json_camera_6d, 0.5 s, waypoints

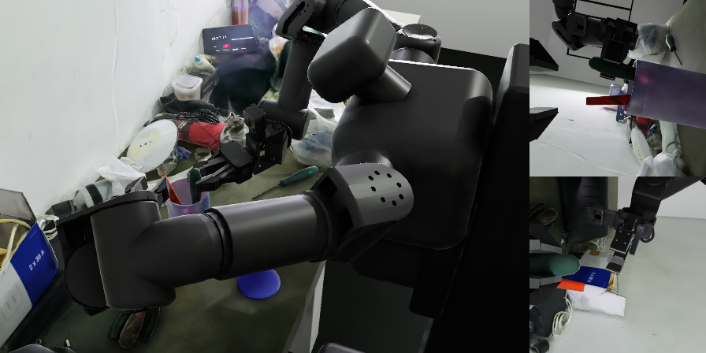R -142 8 1224, -80 41 -44, -60 -60 54, 25. L -217 16 1123, 26 -54 80, -95 -1 31, 40. Camera 996, 0 -76 -65
{"right": {"position": [-0.142, 0.008, 1.224], "rotation": [0.040, -0.689, -0.724, -0.598, -0.597, 0.535], "gripper": 0.025}, "left": {"position": [-0.217, 0.016, 1.123], "rotation": [0.158, 0.842, 0.517, -0.951, -0.010, 0.308], "gripper": 0.040}}

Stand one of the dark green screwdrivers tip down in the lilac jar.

{"right": {"position": [-0.144, 0.011, 1.230], "rotation": [0.041, -0.689, -0.724, -0.595, -0.599, 0.536], "gripper": 0.000}, "left": {"position": [-0.218, 0.017, 1.123], "rotation": [0.159, 0.842, 0.515, -0.952, -0.009, 0.307], "gripper": 0.040}}
